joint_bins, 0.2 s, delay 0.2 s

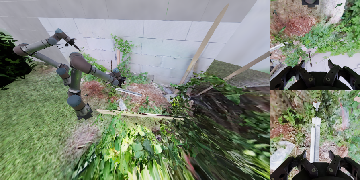R joints 84 -61 110 -150 -94 60, 621 -331 131, 18 -9 -98, 90 41 13, 87. L joints 71 -125 113 -103 -82 -15, 379 428 540, 47 -2 -88, 2 100 -1, 88. Camera 137 -1172 998, 47 52 -71, 74 -67 0

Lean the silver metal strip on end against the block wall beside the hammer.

128 128 128 128 128 128 255 128 128 128 128 128 128 255
